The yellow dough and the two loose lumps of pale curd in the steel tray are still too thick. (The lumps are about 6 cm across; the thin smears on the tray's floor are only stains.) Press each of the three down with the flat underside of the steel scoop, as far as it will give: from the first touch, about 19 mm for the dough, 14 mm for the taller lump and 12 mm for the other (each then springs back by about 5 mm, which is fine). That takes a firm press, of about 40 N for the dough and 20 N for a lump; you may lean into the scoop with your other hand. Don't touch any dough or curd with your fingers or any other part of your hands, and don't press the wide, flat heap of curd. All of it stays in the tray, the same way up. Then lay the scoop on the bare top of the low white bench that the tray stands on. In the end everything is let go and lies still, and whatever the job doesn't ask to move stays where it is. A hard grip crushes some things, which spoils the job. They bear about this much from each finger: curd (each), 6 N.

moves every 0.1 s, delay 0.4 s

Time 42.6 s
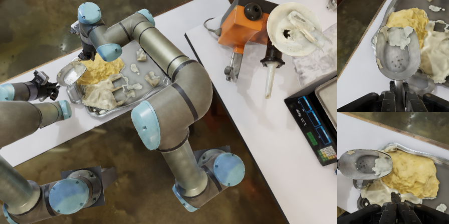C581 R440801354486598486565520573001 L393825326530590533574499433014

L464521494
L477523496
L492525498
L496525500
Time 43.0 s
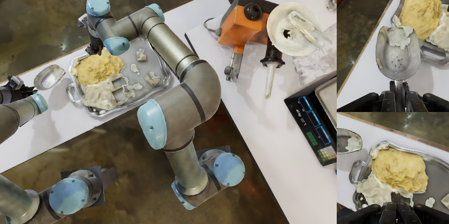C581 R447797358485598486565520573001 L369827321529590532574499433014

L500524500
L500522501
L501517500
L500514501
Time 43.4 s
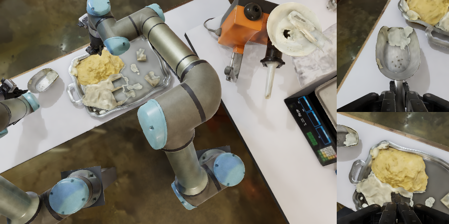C581 R448797358486598485565520573001 L361836319530590532574499433014

L501507500
L500503501
hold
hold
